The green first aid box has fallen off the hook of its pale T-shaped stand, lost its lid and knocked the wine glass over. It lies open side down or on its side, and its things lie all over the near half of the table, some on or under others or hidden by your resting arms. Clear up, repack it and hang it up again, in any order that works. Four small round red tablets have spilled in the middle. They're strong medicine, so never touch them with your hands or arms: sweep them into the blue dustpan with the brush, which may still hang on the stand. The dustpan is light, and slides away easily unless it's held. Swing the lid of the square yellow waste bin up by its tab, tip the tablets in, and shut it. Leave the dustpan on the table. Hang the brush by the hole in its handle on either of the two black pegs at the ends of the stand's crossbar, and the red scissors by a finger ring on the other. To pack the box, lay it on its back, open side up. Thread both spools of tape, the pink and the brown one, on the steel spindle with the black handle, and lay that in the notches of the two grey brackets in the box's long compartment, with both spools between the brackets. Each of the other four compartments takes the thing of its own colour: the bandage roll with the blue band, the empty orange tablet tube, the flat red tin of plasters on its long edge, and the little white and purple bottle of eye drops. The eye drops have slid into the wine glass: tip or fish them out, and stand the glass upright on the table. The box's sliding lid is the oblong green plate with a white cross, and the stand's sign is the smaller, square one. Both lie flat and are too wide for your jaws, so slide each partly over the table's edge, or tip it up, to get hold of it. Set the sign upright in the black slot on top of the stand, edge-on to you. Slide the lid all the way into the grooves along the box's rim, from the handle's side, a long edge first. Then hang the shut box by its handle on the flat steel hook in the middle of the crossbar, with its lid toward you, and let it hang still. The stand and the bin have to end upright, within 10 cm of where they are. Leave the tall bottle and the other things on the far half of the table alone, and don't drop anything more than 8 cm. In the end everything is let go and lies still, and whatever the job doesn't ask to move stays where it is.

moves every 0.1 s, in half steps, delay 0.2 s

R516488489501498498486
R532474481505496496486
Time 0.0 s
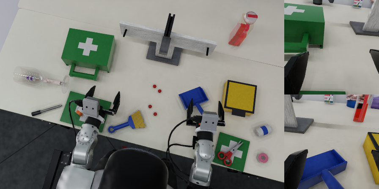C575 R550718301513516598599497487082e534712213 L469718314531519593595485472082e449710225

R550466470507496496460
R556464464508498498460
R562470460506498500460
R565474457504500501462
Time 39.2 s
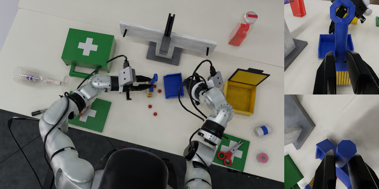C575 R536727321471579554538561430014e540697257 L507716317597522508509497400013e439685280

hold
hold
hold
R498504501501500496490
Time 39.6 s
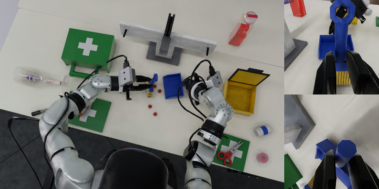C575 R536727321472579554539561431014e539698257 L507716317597522508509497400013e439685280

R496510501502500491490
R496514499501502489490
R498512499498502492490
R500506500
R501506498
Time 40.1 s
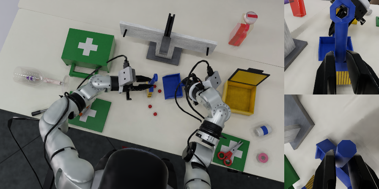C575 R535728321475580555542560432014e539698257 L507716317597522508509497400013e439685280

R501506498
R501506498
R501506498
R501504498
R499504498
R499504498
R499504498
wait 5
L500508500502500501490
L500516500504500501490
L498524501507500502490
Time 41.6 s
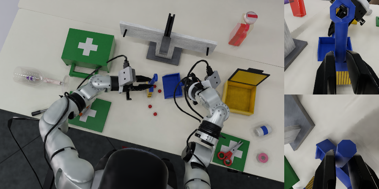C575 R535728321475580555542560432014e538698257 L507716317597522509509497400013e440686280

L499526498507502504490
L499518498505502503490
L501510496
L514506498
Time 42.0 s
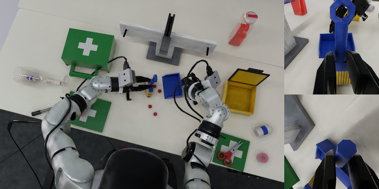C575 R535728321475580555542560432014e538698257 L507719318597523510510501400013e441687280

L527506499
L537506500
L538506502
L540506501
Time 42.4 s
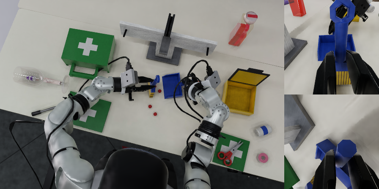C575 R535728321475580555542560432014e538698257 L511719318597522509509501400013e443688281

L538506502
L535504500
L535504500
L534502501
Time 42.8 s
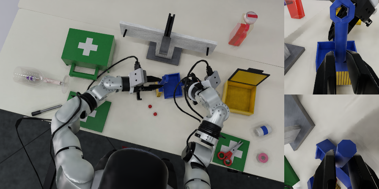C575 R535728321475580555542560432014e538698257 L517719318597522509509501400013e447689282

L531502500
L529500500
L529500500
L520502498
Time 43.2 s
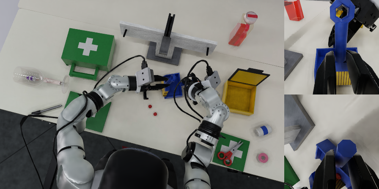C575 R535728321475580555542560432014e538698257 L522719319597522510510501400013e451689283

L510504499
L501494498
L496482495
L490468493
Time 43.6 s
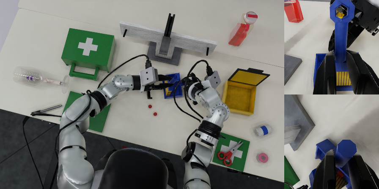C575 R535728321475580555542560431014e538698257 L524718319597522510510501400013e452688283

L488456493
L494468493
L502482493
L507492496
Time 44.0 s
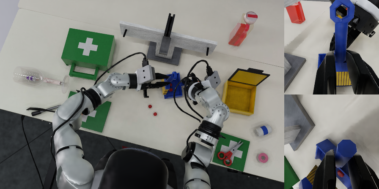C575 R535728321475580555541560431014e538698257 L521713319597524509509501400013e448685284

L504492501
L504494501
L504494501
L502494501
L502496501
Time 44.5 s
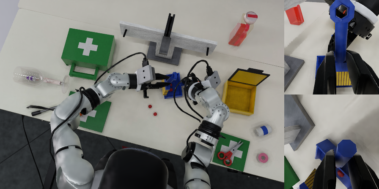C575 R535728321475580555541560431014e538698257 L522713318597524509509501400013e447684284

hold
hold
hold
hold
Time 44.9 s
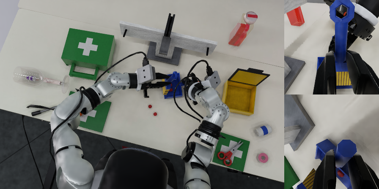C575 R535728321475580555541560431014e538698257 L522712319597524509509501400013e446685283

L515480471501486483490
L528462442501472466490
L538460404501458458490
L541468393499450459490
R495490497502492508490 L517484398499446461490
R492482494502486516490 L491496409502446462490
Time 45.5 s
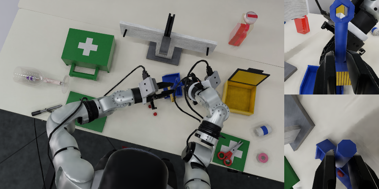C575 R535728321475580555541560431014e539698257 L527708305593503537537495407013e443692277

R482480486502476516490 L441510438509460475490
R473476487508470512490 L407520457519474486490
R465480485510464507490 L395524475518486499490e432502442
R466482482510462506490 L410524473515494502490e440496448
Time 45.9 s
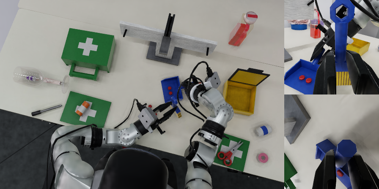C575 R534728317465580549546560434014e541697257 L519711298580490559559493419013e441700268

R470486481507466502490 L420520481510494507490
R471488479506470500490e494494508 L430518480509496510490
R477486477504474501490e490498507 L457514481502500506490
R483488476504476499490 L483508482
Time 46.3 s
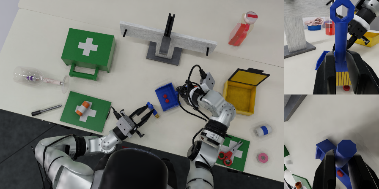C575 R528729312455580540559560447014e541697257 L502715296577490563564502423013e431698262

R492486488504486501490 L500504484
R493486498505492503490 L500508484
R497488505505498505490 L500508484
R498488507505500505490 L500508484
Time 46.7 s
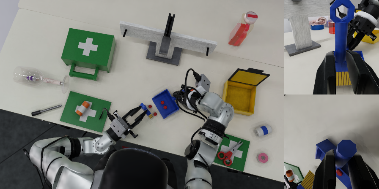C575 R527728309453581536565559451014e540697258 L501715296577489563564502423013e430697261

R498488509505500503490 L500506485
R498486509505502503490 L501504489
R498488509 L502502493
R498488509 L501500496
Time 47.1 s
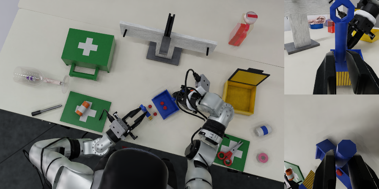C575 R527728309453581535565559452014e540697258 L501716295577490563563502422013e429697260

R497492505
R499494504
R499496502
hold
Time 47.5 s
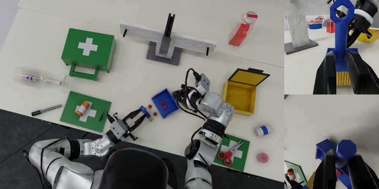C575 R527727310452580537564561453014e540697258 L501715294578490562563501422013e429697260

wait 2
R500506500503500495490
R499512498507500488490
R501514498507500488490
R501510498504500491490
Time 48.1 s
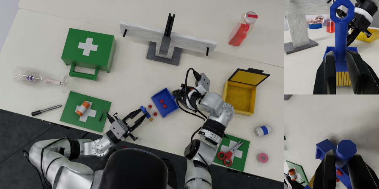C575 R526727310453579539564561454014e540697258 L501716294578490562563501422013e429697260

R504506499
R501506498
R501506498
R501506498
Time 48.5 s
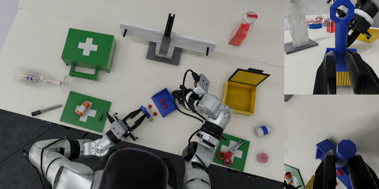C575 R527728310456580541566560455014e539698257 L501716294578490562563501422013e429697260

R501506498
R503506497
R503504497
R501504498
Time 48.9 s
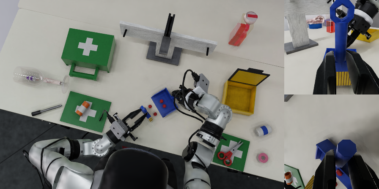C575 R526728310456580541566560455014e539698257 L501716294578490562563501422013e429698260

R501504498
R501504498
hold
L500508500
L500514500501500498490
L500520500503502497490
L500520500503504495490
L499512502
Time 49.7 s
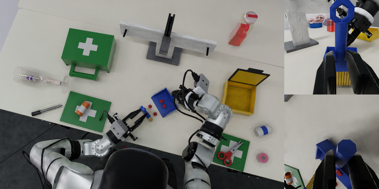C575 R526728310456580541566560455014e539699257 L501718294578489562563501422013e430699260

L500506500
L510506507
L523504514
L533504520
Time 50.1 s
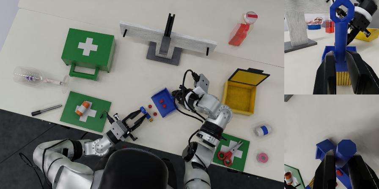C575 R526728310456580541566560455014e539699257 L501718294578487561561501421013e432700260

L533504522
L533504520
L530504519
L526502520
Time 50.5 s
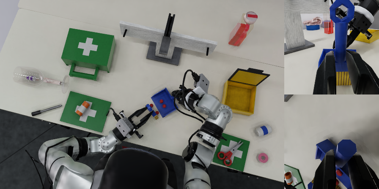C575 R526728310456580541566560455014e539699257 L507718297579487560561501421013e435702261

L524500520
L524498520
L524498518
L516500514
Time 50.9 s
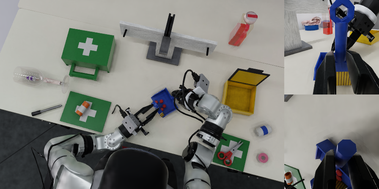C575 R526728310456580541566560455014e539699257 L511718299579487560561501421013e439703263

L507500510
L498492507
L495480504
L487464499
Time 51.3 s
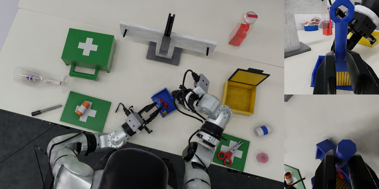C575 R526728310456580541566560455014e539699257 L513718300579487560561501421013e439702264

L486452496
L493462496
L500478500e495498495
L503490503
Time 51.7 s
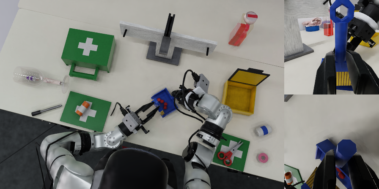C575 R526728310456580541566560455014e539699257 L510713299579489560561502421013e436700265

L502492508
L504490505
L503492503
L503494503
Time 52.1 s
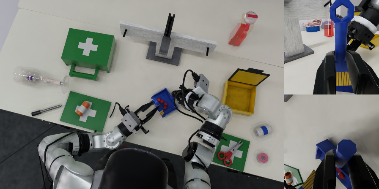C575 R526728310456580541566560455014e539699257 L510712299578489561561501421013e435700264

L501496504
hold
hold
hold
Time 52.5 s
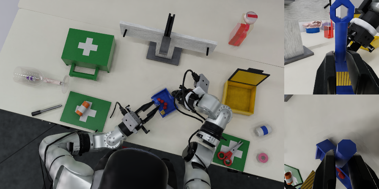C575 R526728310456580541566560455014e539698257 L511712299578488561561501421013e435700264

hold
R512488507498506507490
R524478512498512515490
R541472522502524516490
R550466530511532516490
R553462535516536514490
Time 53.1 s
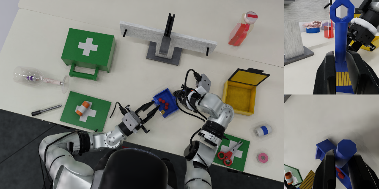C575 R530728310456581540563559450014e541698257 L511712299578488561561501421013e435700264

R564462534520538511490
R575464525517540510490
R583464516518540512490
R561466512515528510490
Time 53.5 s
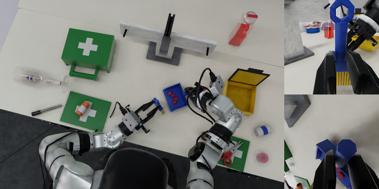C575 R540725313462576552550564442014e544698255 L511712299578488561561501421013e435700264

R561462510514524513490
R566458506511524516490
R571460503509524516490
R566456500505520517490e534464509
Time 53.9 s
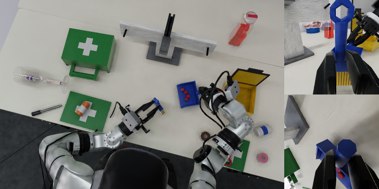C575 R552723312469574559538567436014e548697254 L511712299578488561561501421013e435700264

R569452495500518516490e538454510
R568456491498516515490
R570464483497518511490
R567466479496516509490
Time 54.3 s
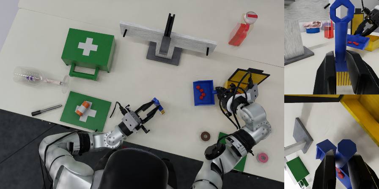C575 R565718310471574560527567430014e555691253 L511712299578488561561501421013e435700264

R562464483498516509490
R568466483501520504490
R568472485504522499490
R569472487505524496490
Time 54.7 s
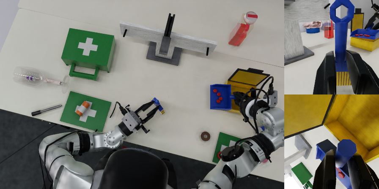C575 R576715304474577558519563425014e562684251 L511712299578488561561501421013e435700264

R572476488507526494490
R568480491508526492490
R568480491507526490490
R545482498509518493490
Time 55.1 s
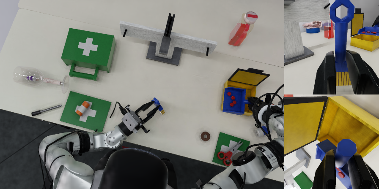C575 R587714300485579559512561421014e566679247 L511712299578488561561501421013e435700264

R539486499508518498490
R538490502508518498490
R542490501507520496490
R535488505509516495490
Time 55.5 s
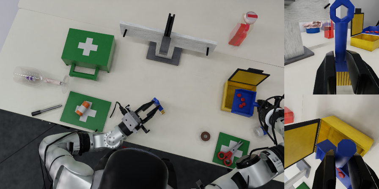C575 R594715297494581559506559419014e568677245 L511712299578488561561501421013e435700264

R531484506510514497490
R524484504510510497490
R522482506508512498490
R523480508510514497490
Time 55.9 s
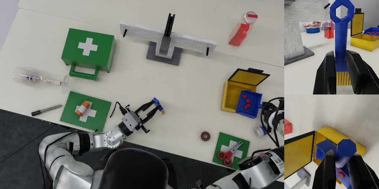C575 R597716297498581558503558419014e568676244 L511712299578488561561501421013e435700264

R527480507510516497490
R526474511512516499490e502494499
R522470512512512499490e502486501
R516474512512508499490
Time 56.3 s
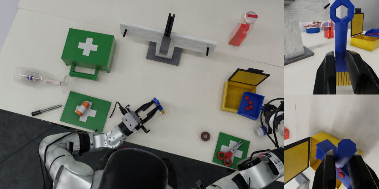C575 R599717296502582557499557418014e568677244 L511712299578488561561501421013e435700264

R512474513513506501490
R511476511512504499490
R511478509510504499490
R511478509510504499490
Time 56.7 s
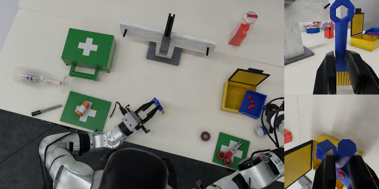C575 R600717296503582557498557418014e569676244 L511712299578488561561501421013e435700264

R508482508508504500490
R505490505506502500490
R503494503
hold
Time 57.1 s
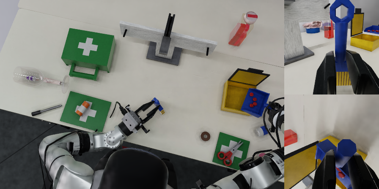C575 R601714297504580560497560420014e569675244 L511712299578488561561501421013e435700264

hold
Re497508503
Re497508503
Re496510501
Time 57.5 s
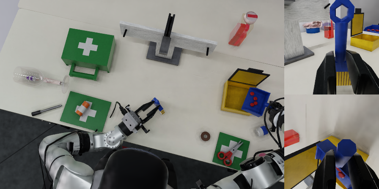C575 R601714297504579561497561421014e569674244 L511712299578488561561501421013e435700264

Re498510501
Re498510501
Re498510499
Re498510499
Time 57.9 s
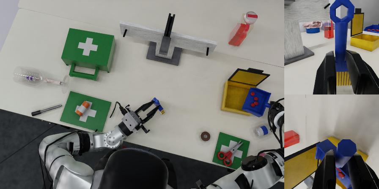C575 R601714297504579561496561421014e569674244 L511712299578488561561501421013e435700264

Re499510498
Re499510498
Re499510498
Re499510498
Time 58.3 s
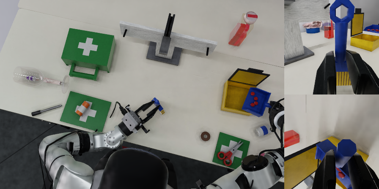C575 R601714297504579561497561421014e569674245 L511712299578488561561501421013e435700264

Re499510496
Re499510496
Re499510496
R496496501492502486490
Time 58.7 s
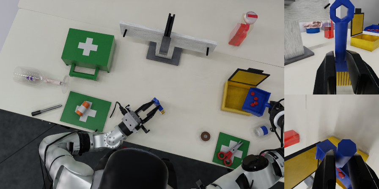C575 R601714297504579561497561421014e568676246 L511712299578488561561501421013e435700264

R490492503486502473490
R493480504488504464490
R510468493484506459490
R503476495480504460490
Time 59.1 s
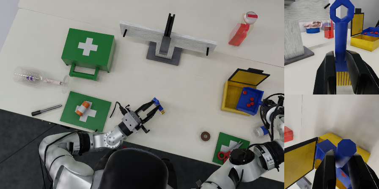C575 R598714299512582556505556417014e562683251 L511712299578488561561501421013e435700264

R496482499478502458490
R494482500478502458490
R492482500478502458490
R490482503478502458490
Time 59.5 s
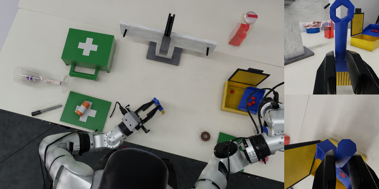C575 R597711300531582547515545412014e555689255 L511712299578488561561501421013e435700264

R487482506476502459490
R485480506476502459490
R485478506478502458490
R485480506477502456490e460512513
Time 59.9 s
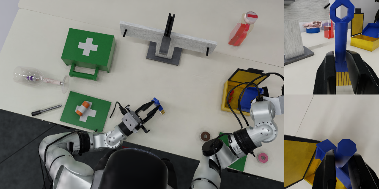C575 R594708301549578538523530407014e549692257 L511712299578488561561501421013e435700264

R485478506477502456490e460510513
R490484503483502469490
R500486500491500482490
R500492500498500492490
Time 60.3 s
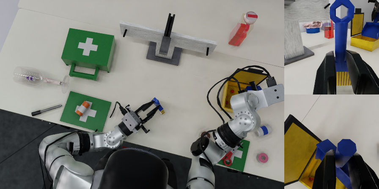C575 R590706302566570529528514405014e544694259 L511712299578488561561501421013e435700264

R499496502
hold
hold
hold
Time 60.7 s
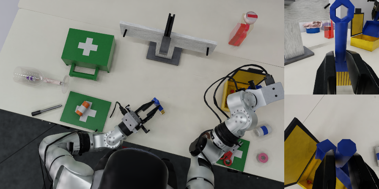C575 R591705303567568529528513405014e543694259 L511712299578488561561501421013e435700264

hold
hold
hold
R507502496506500513490 L497484540493480504490
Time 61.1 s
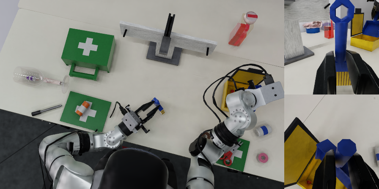C575 R590705303568568529528512405014e543693259 L511712299578488561561501421013e435699265

R512504492511500524490 L493470579484462509490
R516504491515500533490 L472466609477448513490
R515504494518498534490 L453474615473446516490
R513506494518498534490 L430484613476450517490
R513506494520498534490 L418486608478454517490
